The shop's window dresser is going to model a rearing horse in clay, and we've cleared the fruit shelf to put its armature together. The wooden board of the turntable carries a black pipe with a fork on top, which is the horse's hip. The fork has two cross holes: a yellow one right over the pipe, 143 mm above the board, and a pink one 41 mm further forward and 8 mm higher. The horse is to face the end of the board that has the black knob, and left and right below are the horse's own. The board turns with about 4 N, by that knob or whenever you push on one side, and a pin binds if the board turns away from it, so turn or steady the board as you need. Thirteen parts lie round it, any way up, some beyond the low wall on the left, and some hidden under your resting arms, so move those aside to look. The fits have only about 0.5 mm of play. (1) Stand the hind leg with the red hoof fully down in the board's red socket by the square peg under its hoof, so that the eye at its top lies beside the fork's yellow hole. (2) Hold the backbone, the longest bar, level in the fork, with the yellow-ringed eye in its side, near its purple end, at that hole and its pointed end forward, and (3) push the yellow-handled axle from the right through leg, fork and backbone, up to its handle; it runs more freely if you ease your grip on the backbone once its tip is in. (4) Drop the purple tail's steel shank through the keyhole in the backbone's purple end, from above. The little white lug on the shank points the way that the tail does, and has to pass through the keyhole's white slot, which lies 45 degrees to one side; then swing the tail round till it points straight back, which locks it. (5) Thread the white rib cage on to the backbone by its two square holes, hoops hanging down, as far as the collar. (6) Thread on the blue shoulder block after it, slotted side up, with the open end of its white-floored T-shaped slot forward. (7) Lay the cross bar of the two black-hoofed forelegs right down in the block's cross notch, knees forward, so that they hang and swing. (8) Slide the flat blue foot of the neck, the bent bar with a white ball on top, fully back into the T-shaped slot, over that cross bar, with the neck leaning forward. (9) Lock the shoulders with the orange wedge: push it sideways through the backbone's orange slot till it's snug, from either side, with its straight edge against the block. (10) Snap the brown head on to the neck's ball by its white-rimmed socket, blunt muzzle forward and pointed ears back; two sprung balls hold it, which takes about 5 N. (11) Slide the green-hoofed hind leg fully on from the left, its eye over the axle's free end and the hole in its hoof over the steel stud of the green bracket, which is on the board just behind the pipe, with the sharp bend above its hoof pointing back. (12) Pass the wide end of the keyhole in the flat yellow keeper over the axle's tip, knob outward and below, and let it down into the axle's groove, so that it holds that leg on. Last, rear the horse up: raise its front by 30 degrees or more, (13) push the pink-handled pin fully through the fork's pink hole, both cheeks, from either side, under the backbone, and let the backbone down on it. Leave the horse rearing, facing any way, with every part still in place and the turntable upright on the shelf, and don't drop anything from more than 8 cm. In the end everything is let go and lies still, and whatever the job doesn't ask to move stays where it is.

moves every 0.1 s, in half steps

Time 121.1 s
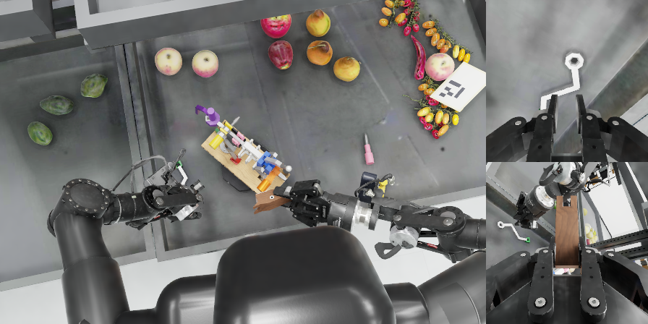C577 R517739284408528529493418558027e624683256 L456810291488598516575498567023e426698268

R516512490432532536490 L481548491492478501500
R520510499436534539490 L491534495494492501500
R530508513439536541490 L499516496
R539506522443538544490e506532460 L501506496e516490513
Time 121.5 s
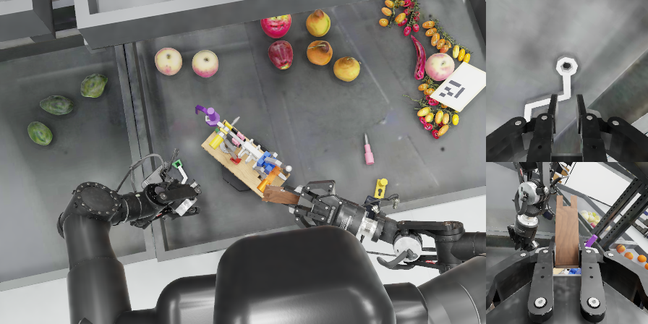C577 R521740285410517540527452583027e625688253 L454815291487598512570501572023e428701268

R546508531451540541490e507534455 L505502497e518486515
R550512534455540542490 L499498506
R540514530467532533490 L501498504
R530518527476524525490
